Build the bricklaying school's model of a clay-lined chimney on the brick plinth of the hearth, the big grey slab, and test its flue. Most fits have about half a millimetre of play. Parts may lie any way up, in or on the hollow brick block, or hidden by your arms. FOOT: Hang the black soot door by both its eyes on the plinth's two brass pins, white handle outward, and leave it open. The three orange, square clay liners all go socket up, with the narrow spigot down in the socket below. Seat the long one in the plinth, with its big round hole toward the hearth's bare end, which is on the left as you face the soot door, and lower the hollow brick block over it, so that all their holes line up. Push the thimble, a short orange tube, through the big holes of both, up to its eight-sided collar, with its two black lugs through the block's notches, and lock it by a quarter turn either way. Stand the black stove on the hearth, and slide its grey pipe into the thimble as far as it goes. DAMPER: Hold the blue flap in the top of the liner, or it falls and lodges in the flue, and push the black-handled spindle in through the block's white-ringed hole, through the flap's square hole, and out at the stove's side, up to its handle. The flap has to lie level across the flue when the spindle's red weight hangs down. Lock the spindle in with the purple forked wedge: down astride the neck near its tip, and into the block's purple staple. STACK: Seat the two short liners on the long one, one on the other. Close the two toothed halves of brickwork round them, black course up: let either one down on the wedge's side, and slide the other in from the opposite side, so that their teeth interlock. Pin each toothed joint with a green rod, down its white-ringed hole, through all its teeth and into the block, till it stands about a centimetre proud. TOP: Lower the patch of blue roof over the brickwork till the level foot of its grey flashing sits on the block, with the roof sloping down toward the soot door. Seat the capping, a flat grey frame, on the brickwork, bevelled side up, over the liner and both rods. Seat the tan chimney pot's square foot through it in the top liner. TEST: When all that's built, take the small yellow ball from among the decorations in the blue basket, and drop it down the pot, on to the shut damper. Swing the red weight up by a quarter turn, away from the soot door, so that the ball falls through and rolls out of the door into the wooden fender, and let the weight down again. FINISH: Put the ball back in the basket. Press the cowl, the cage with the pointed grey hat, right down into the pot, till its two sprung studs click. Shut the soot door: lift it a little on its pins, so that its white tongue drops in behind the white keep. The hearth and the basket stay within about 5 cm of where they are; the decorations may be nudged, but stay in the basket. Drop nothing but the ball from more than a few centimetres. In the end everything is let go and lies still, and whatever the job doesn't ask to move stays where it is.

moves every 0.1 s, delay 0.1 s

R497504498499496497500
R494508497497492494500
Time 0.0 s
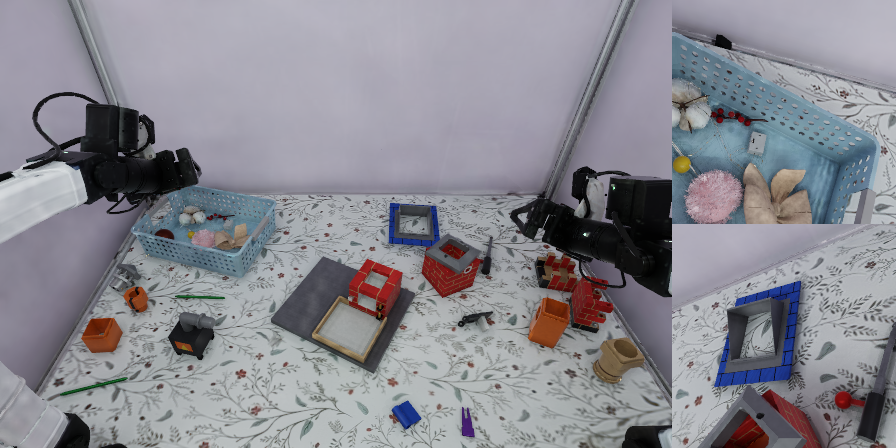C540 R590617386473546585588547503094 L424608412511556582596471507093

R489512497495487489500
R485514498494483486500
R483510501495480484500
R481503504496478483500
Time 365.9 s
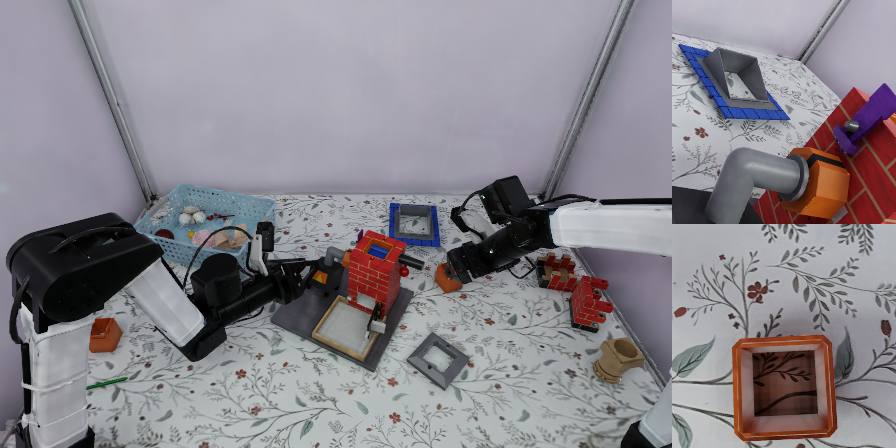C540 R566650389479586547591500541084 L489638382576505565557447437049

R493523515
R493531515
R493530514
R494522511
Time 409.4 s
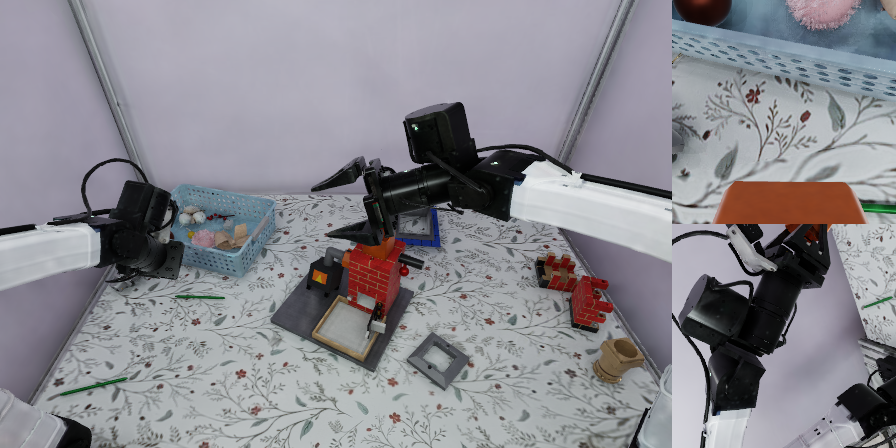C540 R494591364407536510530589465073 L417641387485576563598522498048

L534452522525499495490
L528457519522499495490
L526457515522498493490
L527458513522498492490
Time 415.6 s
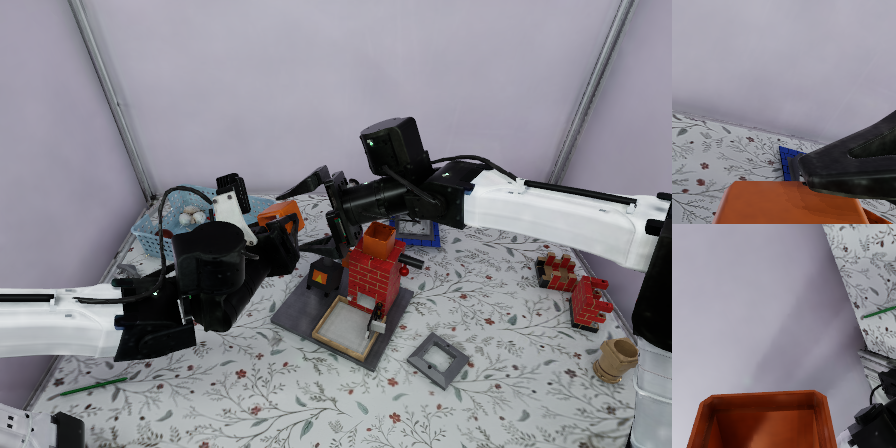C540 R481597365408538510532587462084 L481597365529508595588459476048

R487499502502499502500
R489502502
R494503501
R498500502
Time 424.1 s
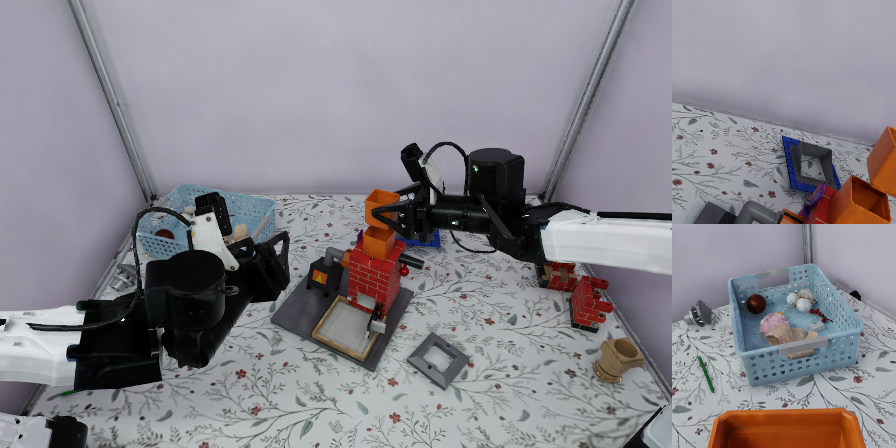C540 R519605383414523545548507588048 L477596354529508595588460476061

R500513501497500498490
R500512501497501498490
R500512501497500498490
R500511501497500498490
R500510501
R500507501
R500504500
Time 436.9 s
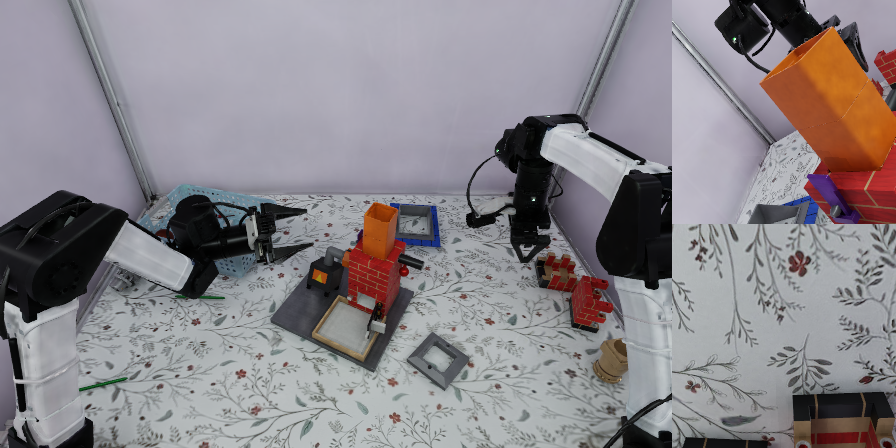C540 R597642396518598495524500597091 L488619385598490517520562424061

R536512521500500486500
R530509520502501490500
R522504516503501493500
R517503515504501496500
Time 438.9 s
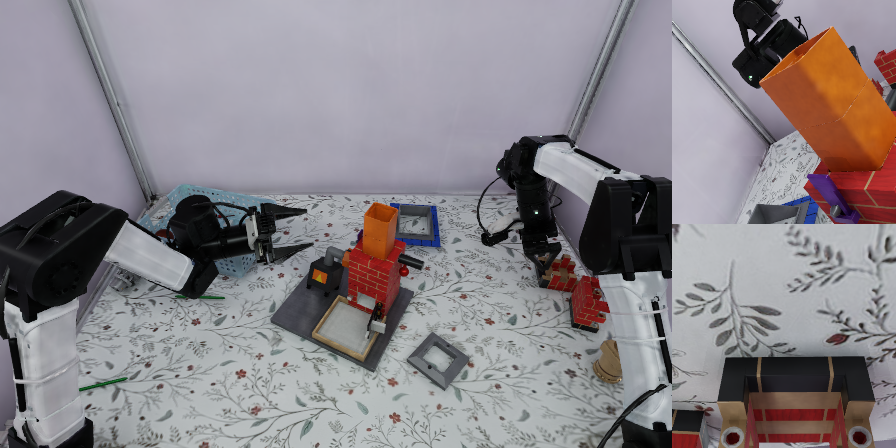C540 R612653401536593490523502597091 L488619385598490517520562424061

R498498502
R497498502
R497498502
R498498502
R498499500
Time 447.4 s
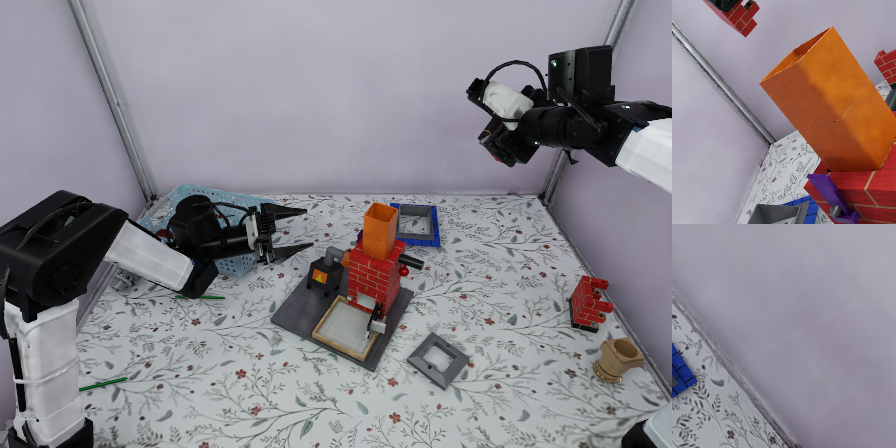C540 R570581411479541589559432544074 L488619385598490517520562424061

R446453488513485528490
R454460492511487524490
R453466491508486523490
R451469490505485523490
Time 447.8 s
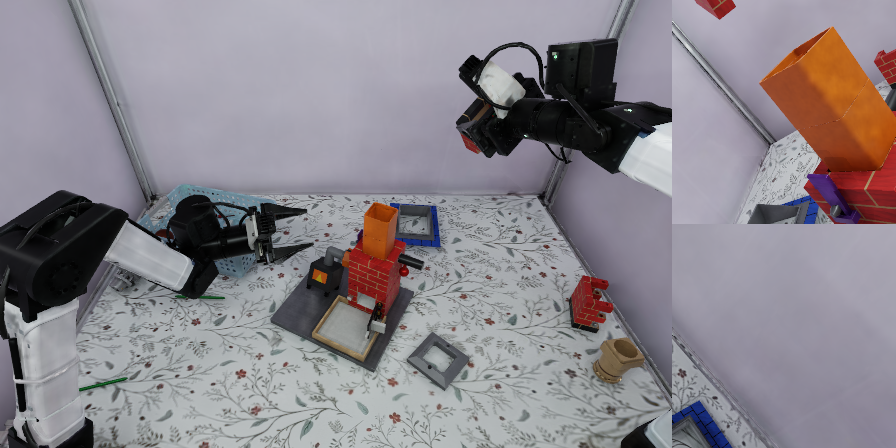C540 R557573406463530588566442548074 L488619385598490517520562424061

R456471491505486521490
R452474490502485521490
R449477490500484521490
R452478492500485519490
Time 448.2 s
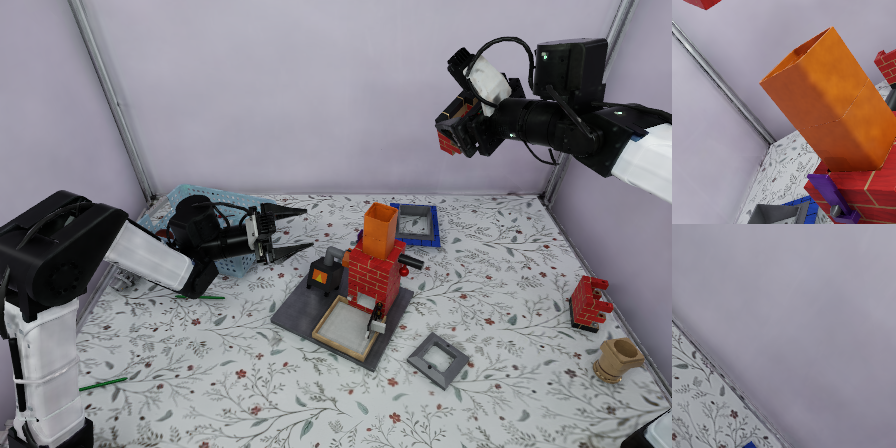C540 R547571401450527583568453556074 L488619385598490517520562424061

R448483495498485518490
R447488498496485517490
R449492501496486516490
R447500501493486514490
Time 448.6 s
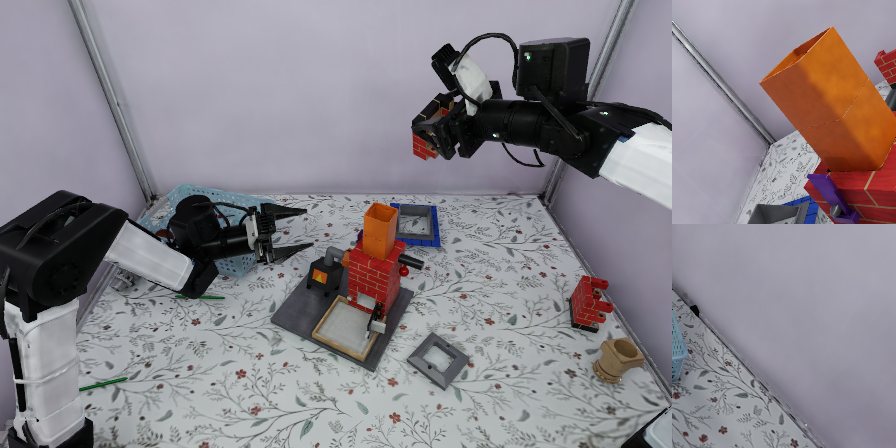C540 R535570397439526574566465567074 L488619385598490517520562424061

R446503501492487513490
R450501501493488512490
R450507500491488511490
R451513500490488509490
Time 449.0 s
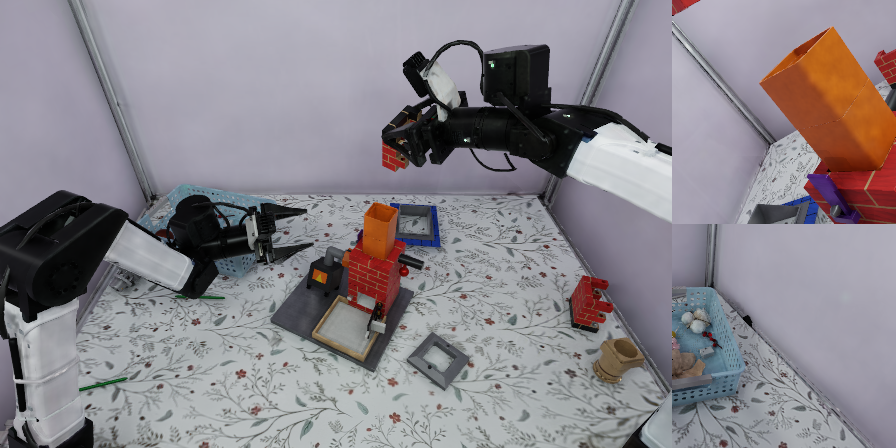C540 R523574395430529565561477576074 L488619385598490517520562424061

R459509502492490508490
R459513502492491507490
R459515501491491507490
R457514502491491507490
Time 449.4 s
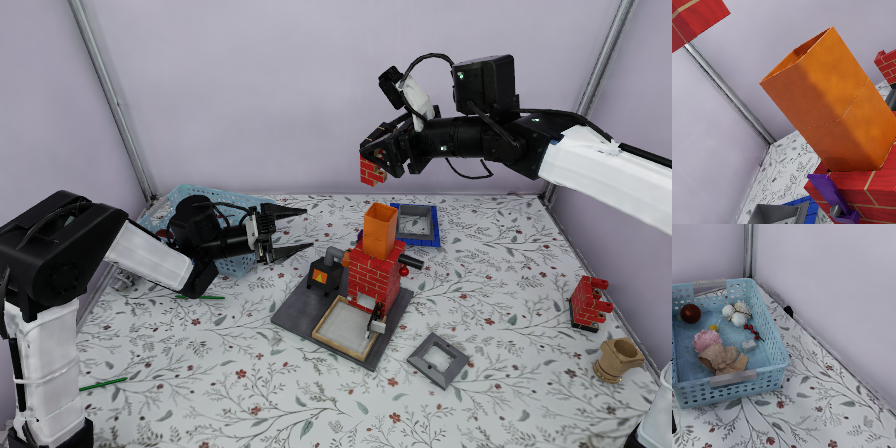C540 R515580394426534557557487581074 L488619385598490517520562424061

R455515502492490507490
R461515503494492507490
R466513503496493507490
R474511503499494508490
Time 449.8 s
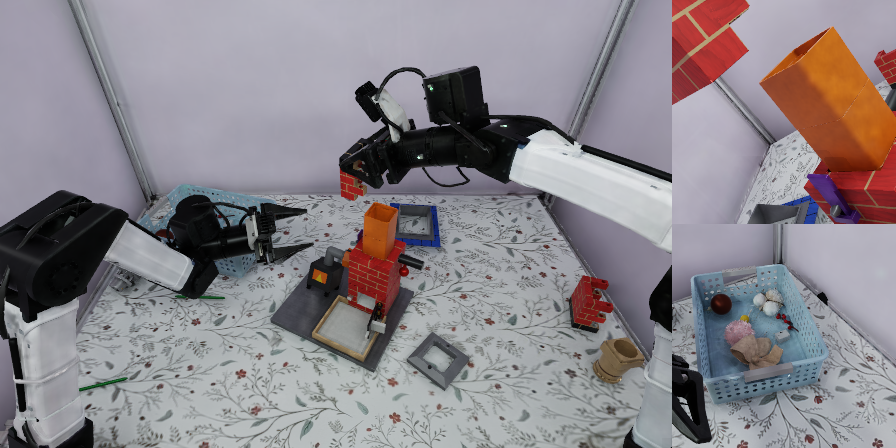C540 R506587394423539550553496585074 L488619385598490517520562424061

R479510503502495508490
R484513504503495508490
R487516503503496507490
R489511503504496508490
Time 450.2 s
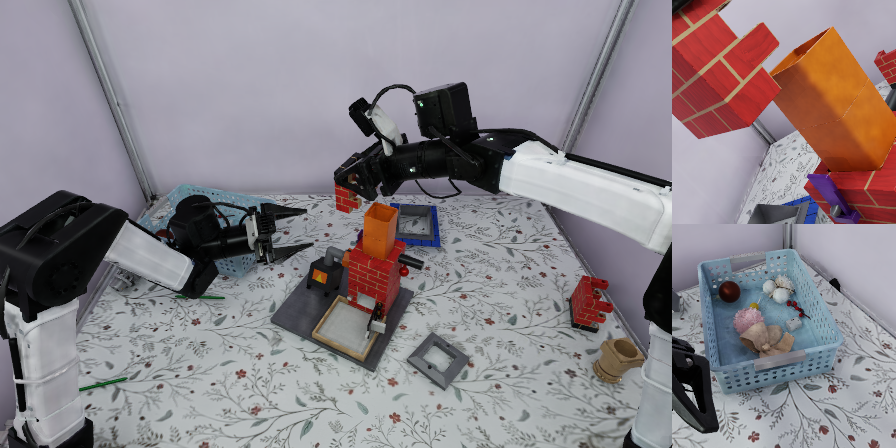C540 R505595393422541548552499586074 L488619385598490517520562424061

R490504503505497509490
R490495503506497509490
R491489502506497509490
R491484502506497510490
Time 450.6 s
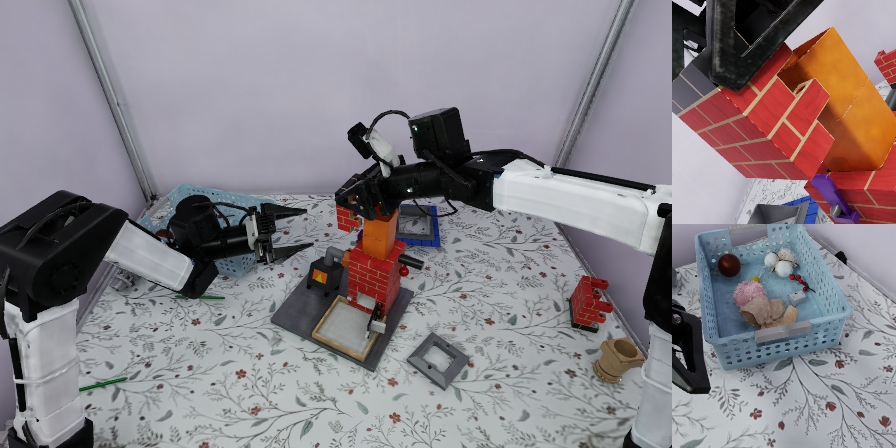C540 R505604393423544546551500586074 L488619385598490517520562424061

R492485502506497509490
R492486501506497509490
R492484501506496509490
R492483501506496509490
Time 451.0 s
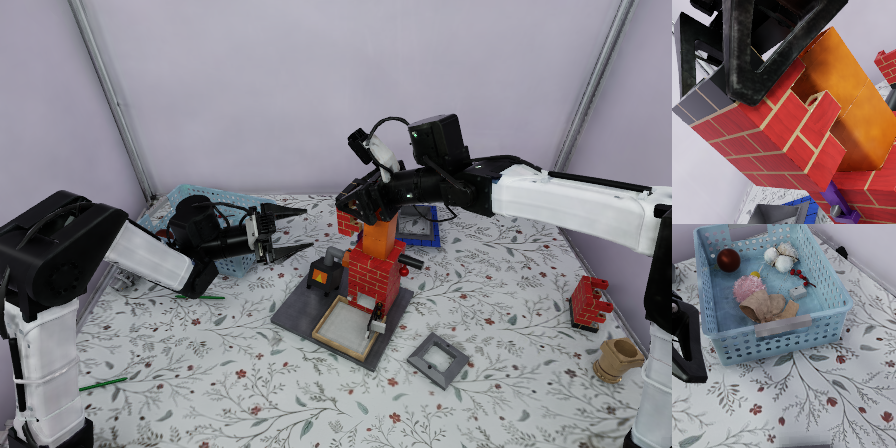C540 R505606392423545546551500586074 L488619385598490517520562424061

R492483501505497508490
R491482501506497508490
R491481501506497508490
R491481501506497509490
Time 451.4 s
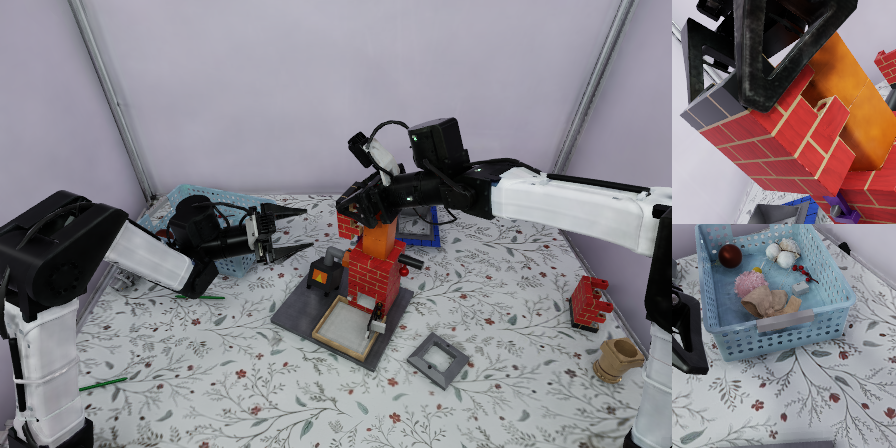C540 R505608392423545545551501586074 L488619385598490517520562424061

R491480502506497509490
R491479502506497509490
R491478502506497509490
R491479502506497508490
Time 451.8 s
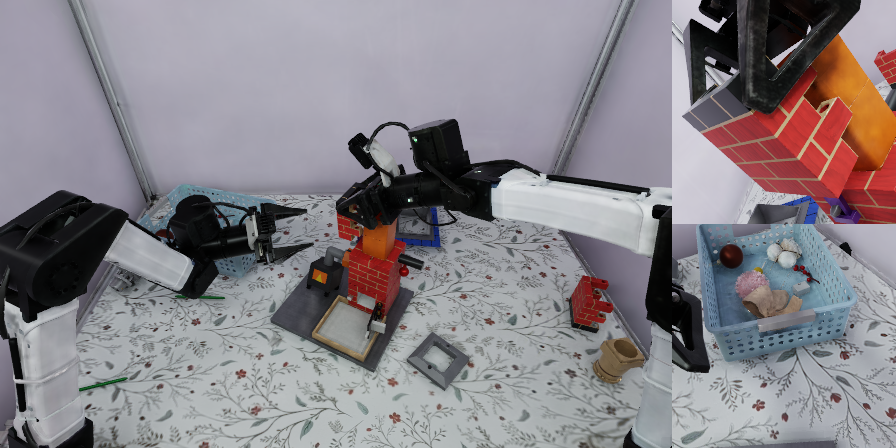C540 R505608392422544545551501586074 L488619385598490517520562424061

R493482502505498507490
R495486502504499505490
R497490502503499503490
R499494502
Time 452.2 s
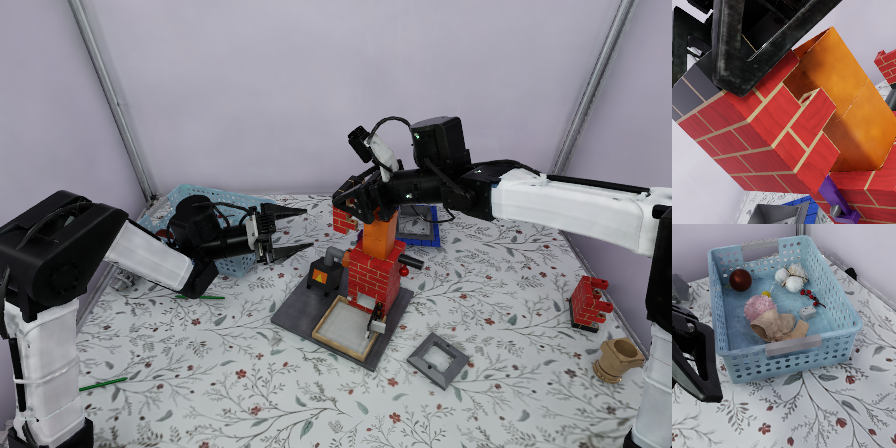C540 R503604392419538545549501587074 L488619385598490517520562424061

R500497501
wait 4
R502498500501500500490
R505499499
R507499498
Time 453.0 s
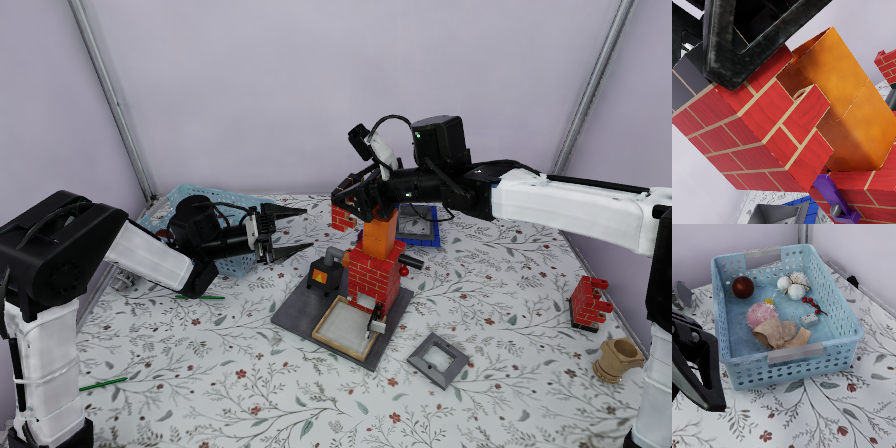C540 R503603392418537545548501588074 L488619385598490517520562424061

R510500497
R511504497
R510508496
R508510496
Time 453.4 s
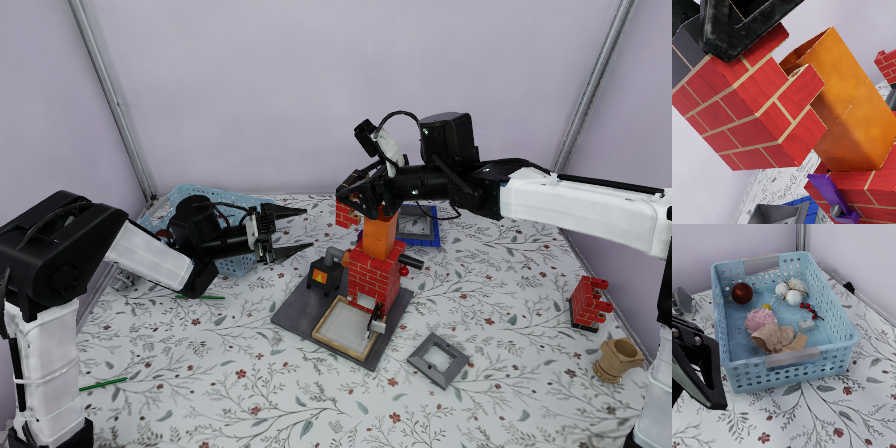C540 R505601391418535546549500587074 L488619385598490517520562424061

R506510497
R505509498
R504508499
R504508499
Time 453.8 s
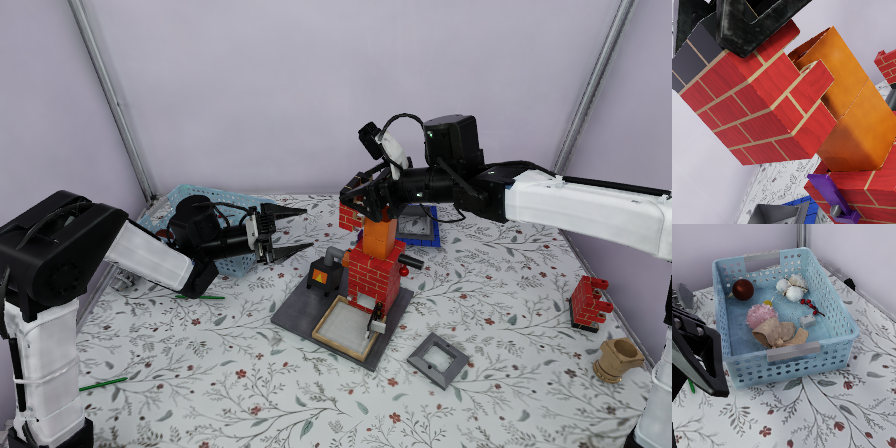C540 R507601390418535545549501587074 L488619385598490517520562424061

R504508500
R503508500
R503508500
R503508500
R503508500
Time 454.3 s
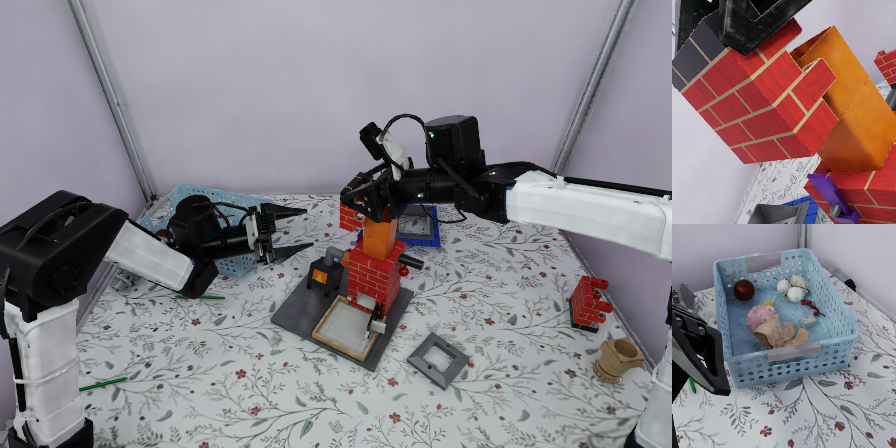C540 R507601390418535545548501588074 L488619385598490517520562424061

R502506501
R501503501
hold
hold
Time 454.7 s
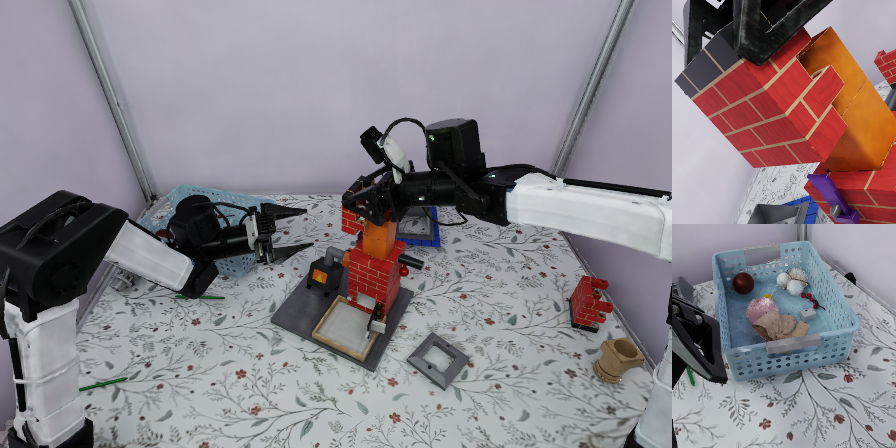C540 R508603390418536545548500588074 L488619385598490517520562424061

R501500500
R502500499
R505500497
R508500496
R509499495
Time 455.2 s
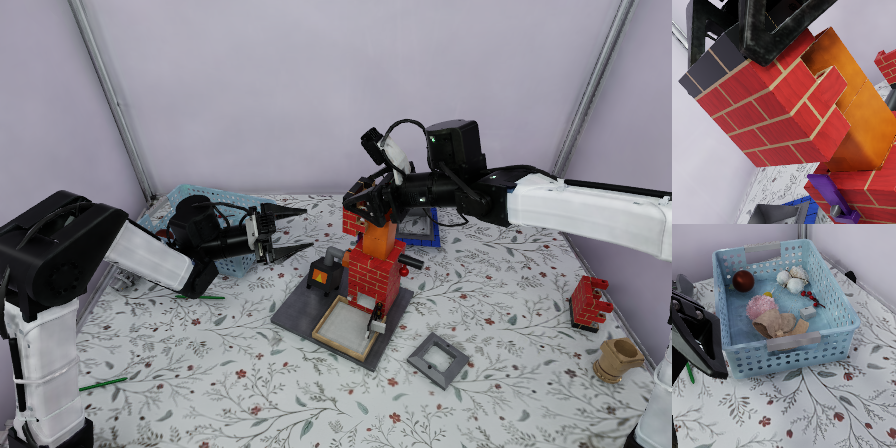C540 R508604389418537545548500588074 L488619385598490517520562424061

R509499495501500501490
R508501496
R507504496501500502490
R505507498
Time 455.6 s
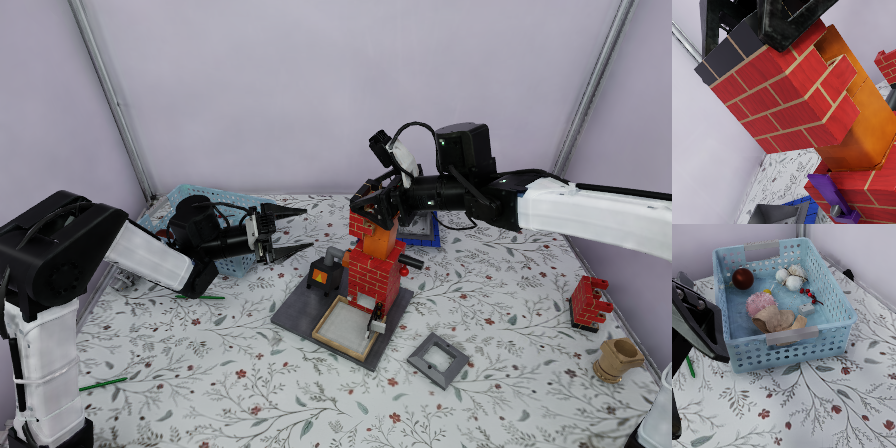C540 R511604388418536545548500588074 L488619385598490517520562424061

R504511499
R502513501
R501512502
R500512502
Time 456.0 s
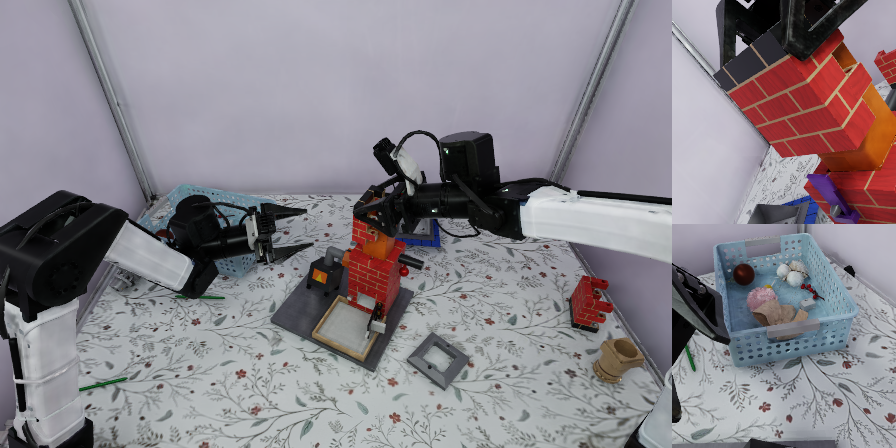C540 R513607387418535545548500588074 L488619385598490517520562424061

R499512502
R499514502
R498514502
R498512502
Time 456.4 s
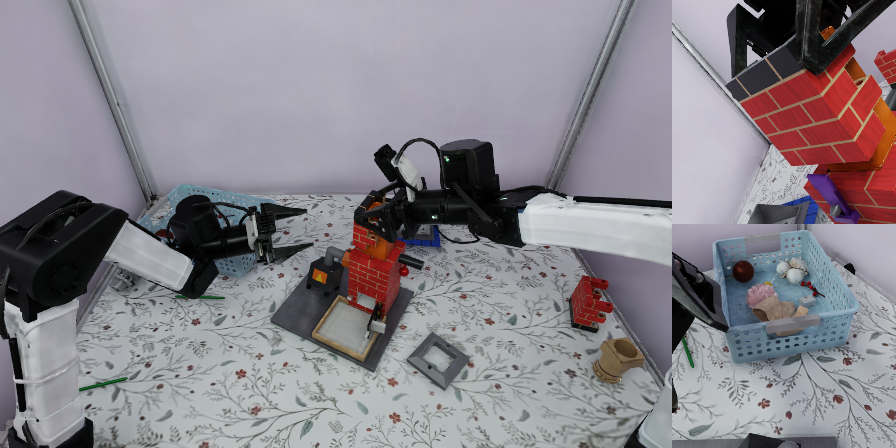C540 R513609387418535545548500588074 L488619385598490517520562424061

R498513502
R499516502
R499517501498501498490
R499518501497501498490
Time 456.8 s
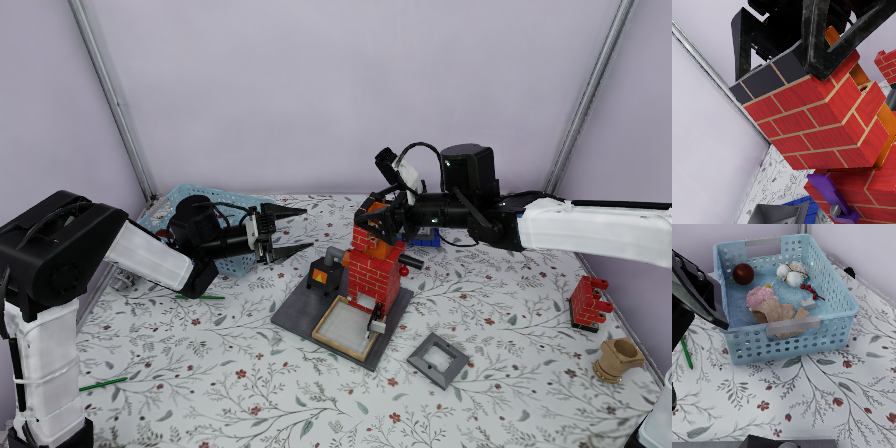C540 R513610386417533545548499588074 L488619385598490517520562424061

R499517501497501497490
R499516501497501498490
R499515502497501498490
R499515502497501498490
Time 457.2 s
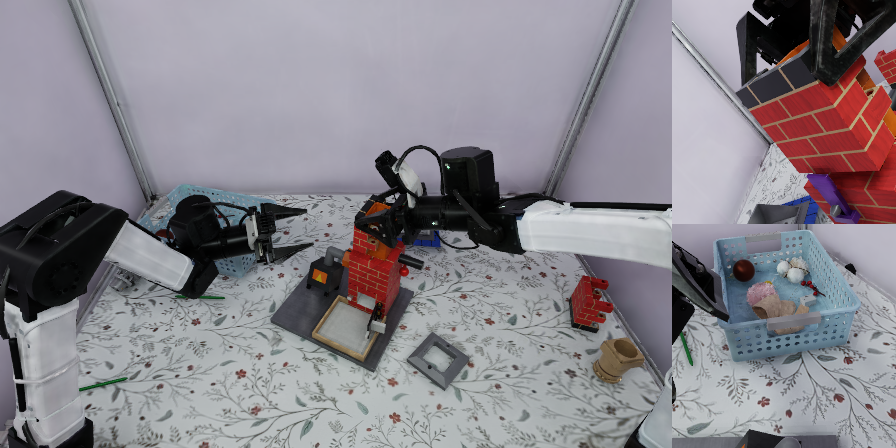C540 R513611386417534545548499588074 L488619385598490517520562424061

R499513502497501498490
R499513502497501498490
R499513502497501498490
R499513502497501498490
R499513502497501498490
R499512502497500498490
R499508501
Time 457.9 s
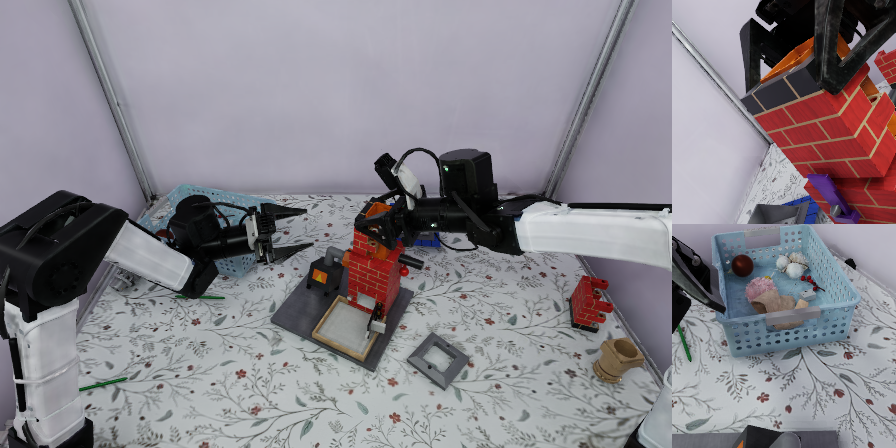C540 R513613386418535545548500588074 L488619385598490517520562424061

R499504500
R500503500
R500503500
R500503500
R500502500
R500502500
R500502500
R500502500
R500502500
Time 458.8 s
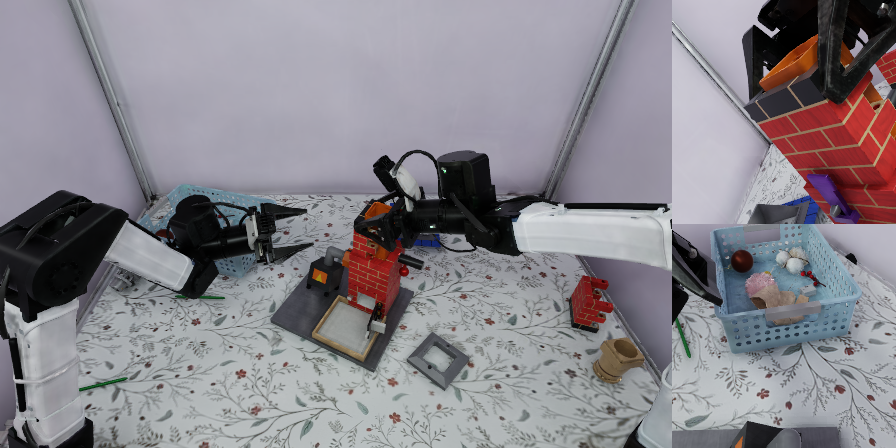C540 R513614387418535545548500588074 L488619385598490517520562424061

R500502499
R500502499
R500502499
R500502500500500500518
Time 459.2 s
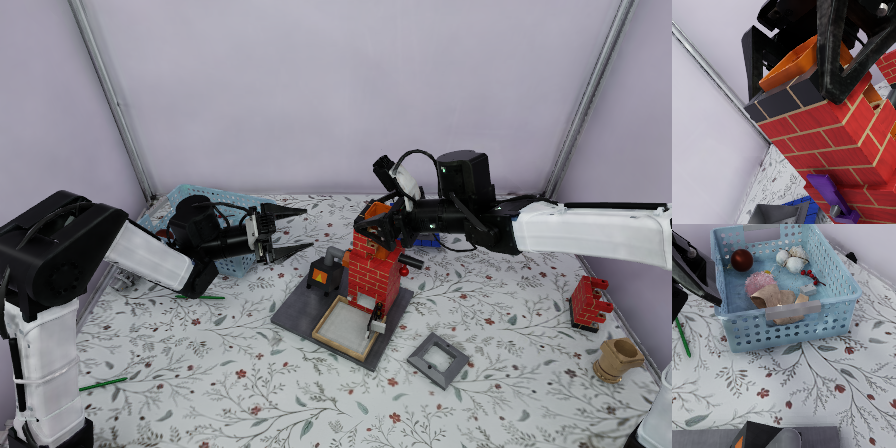C540 R513614387418536545548500588074 L488619385598490517520562424061

R500501500500500500518
R500501500500500500516
R500494500
R502489497
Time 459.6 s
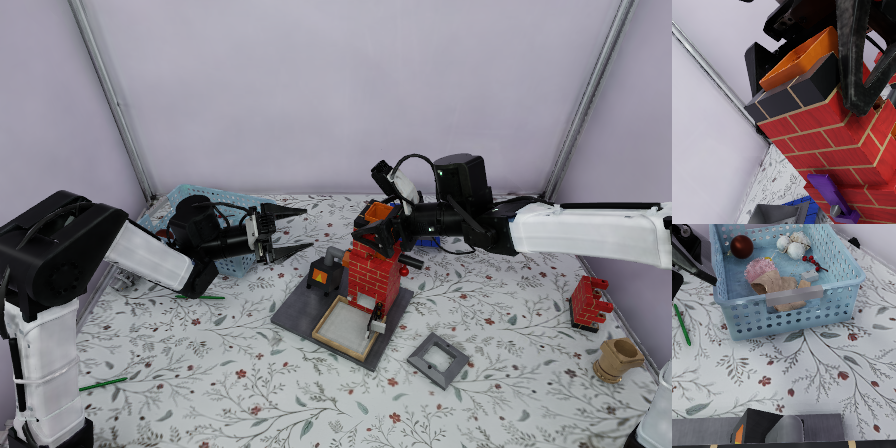C540 R513617387419539544548502588091 L488619385598490517520562424061

R505490495502499501500
R511487491501499501500
R518484486500499500500
R525476482
R528470479
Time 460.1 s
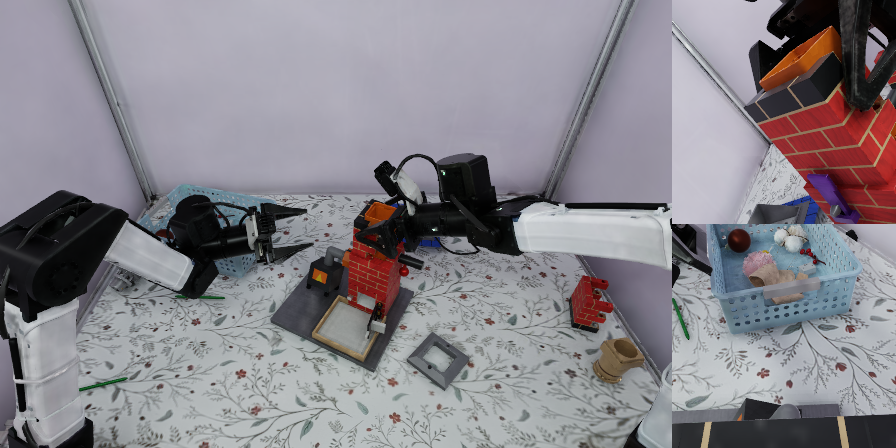C540 R516617386420540544549502587091 L488619385598490517520562424061

R528465481505499501500
R528466484506499501500
R526466491509501500500
R525465496511503500500
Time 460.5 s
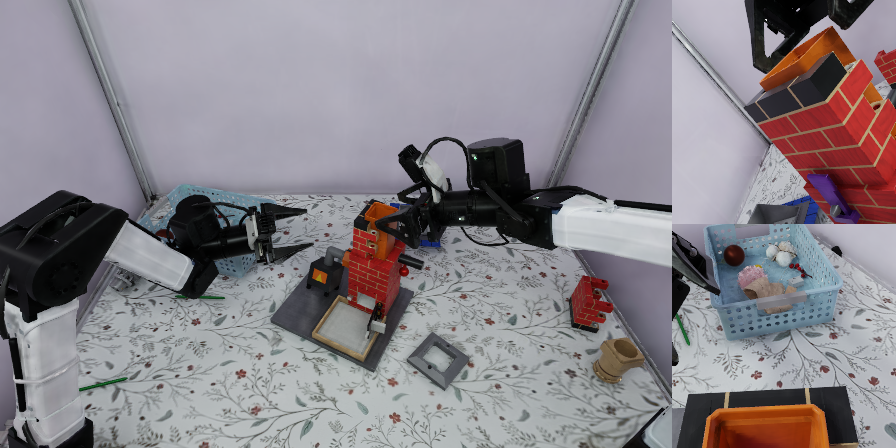C540 R524606383420537548551499586091 L488619385598490517520562424061

R524463501514505499500
R525460505516507498500
R529456509519510497500
R533451513521512496500
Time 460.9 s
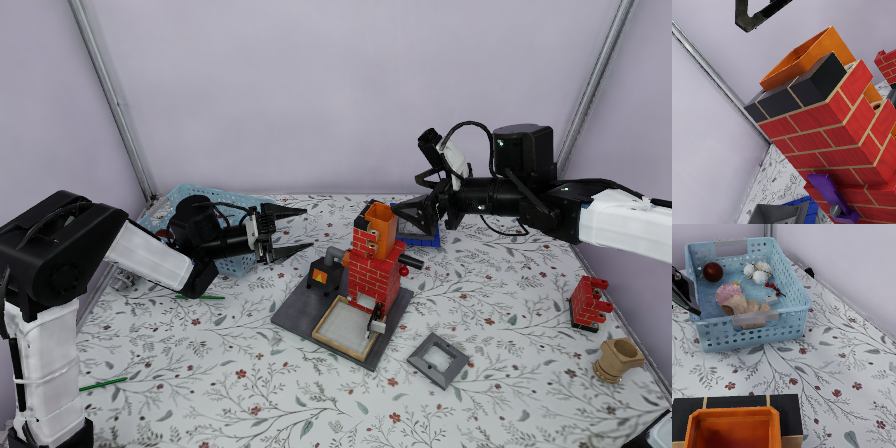C540 R530599384423534555555491583091 L488619385598490517520562424061

R539446515523514494500
R543443516524516492500
R546448515521517490500
R547455514519518489500
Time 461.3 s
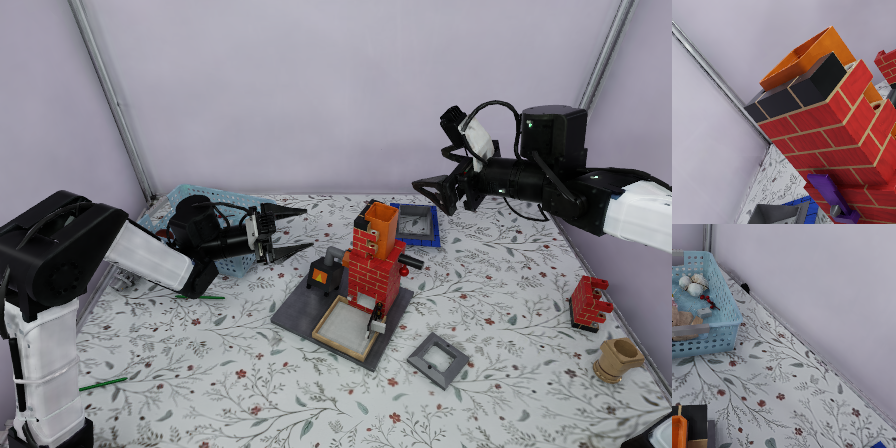C540 R541588389433528569564473572091 L488619385598490517520562424061

R538466510514515490500
R540476510511515488500
R543481511508516486500
R537482508507513489500
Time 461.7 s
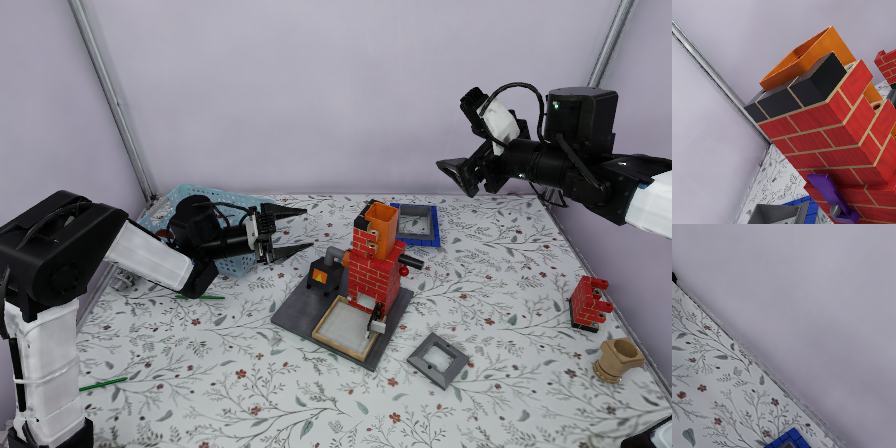C540 R551583394447527581569459559091 L488619385598490517520562424061

R539486508505514487500
R540492508503514485500
R532492505502511487500
R535499507500512486500
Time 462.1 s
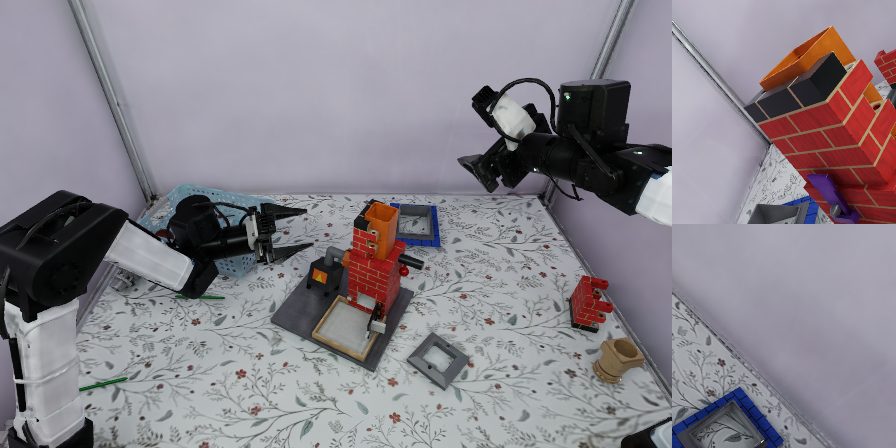C540 R562583398462532587570449550091 L488619385598490517520562424061

R536508508496512484500
R529508507496510487500
R531515508493510486500
R531522507491510484500
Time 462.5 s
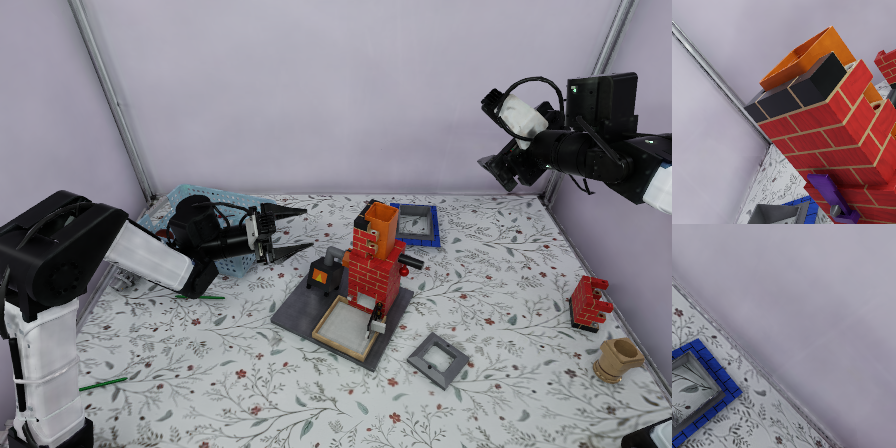C540 R571585400475539588568442545091 L488619385598490517520562424061

R526517506493508487500
R528521505491508486500
R529524503489507485500
R524517502491506488500
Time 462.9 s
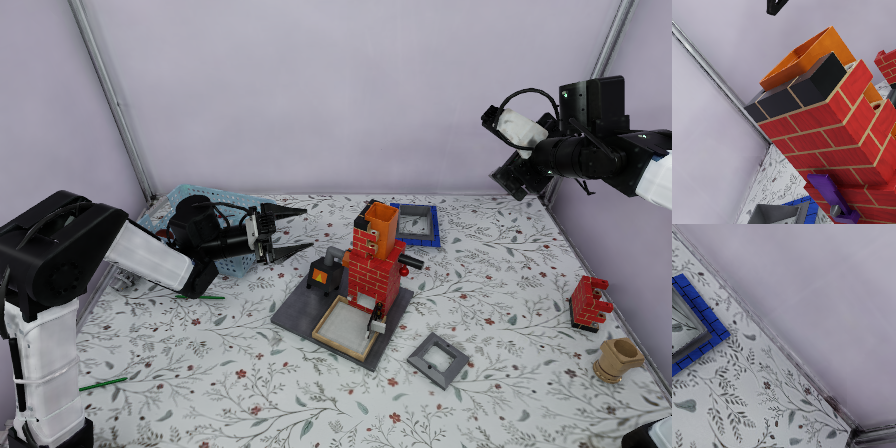C540 R578593402487551585564438547091 L488619385598490517520562424061

R526522501489506486500
R527526499486506485500
R522519499490504488500
R525524497487504487500
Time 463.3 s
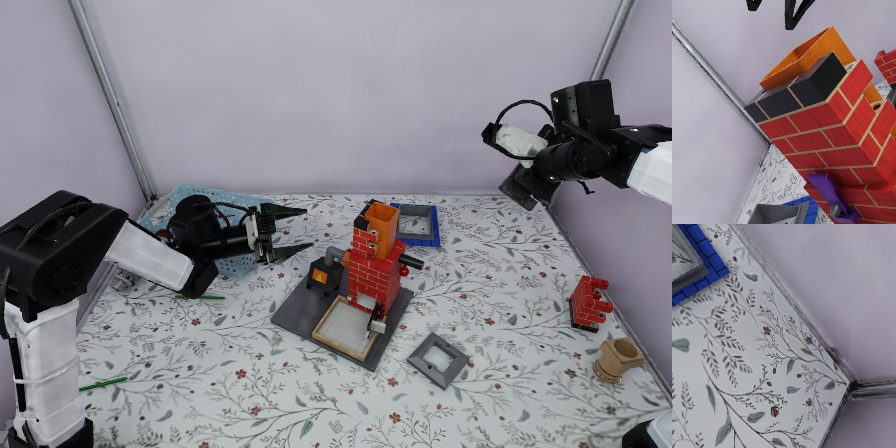C540 R585602402498562578558437551091 L488619385598490517520562424061

R526528493485504486500
R521520495488503489500
R522524493485503488500
R524526490483503487500
